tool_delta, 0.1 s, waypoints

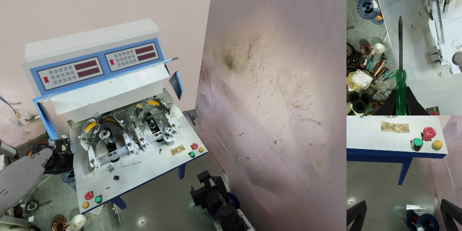R 121 745 230, -23 64 73, 90 -14 41, 89. L -461 724 292, -12 97 21, 98 8 21, 11. Base. Camera 825, 0 78 63, 100 0 0

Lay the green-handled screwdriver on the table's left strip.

R499500500500500500499 L512496568506497487489 B500500500
